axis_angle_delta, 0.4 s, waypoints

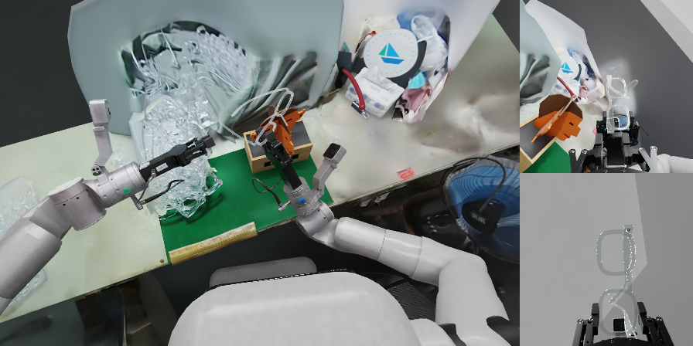R 407 -38 315, 60 39 70, 64 29 -71, 46. L 402 87 335, 38 -92 -3, -61 -27 74, 24. Camera 119 20 844, 37 -5 -93, -15 -99 0

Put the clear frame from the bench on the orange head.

right position: -6.8 -2.9 5.1; rotation: -0.45 -0.89 0.06 27.5; gripper: 0.0
left position: -0.1 0.0 -0.2; rotation: 0.21 0.96 0.19 0.2; gripper: 2.4
